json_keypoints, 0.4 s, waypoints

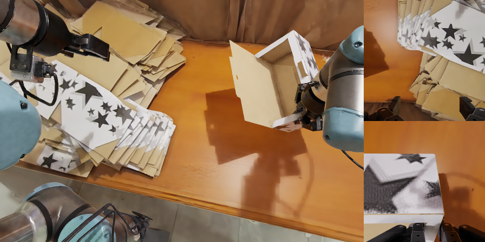R 431 -196 202, 13 0 -99, -95 -28 -12, 21. L 379 335 429, 48 0 -88, 0 100 0, 88. Camera 75 13 772, 44 19 -88, 22 -97 -10
{"right": {"points": [415.8, -195.5, 320.6, 451.0, -190.2, 204.2, 411.7, -201.7, 199.1]}, "left": {"points": [321.6, 334.9, 534.4, 379.2, 388.5, 429.1, 379.3, 280.9, 429.3]}}

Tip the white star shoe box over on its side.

{"right": {"points": [393.6, -226.9, 330.6, 403.3, -220.0, 210.7, 386.2, -230.7, 210.4]}}
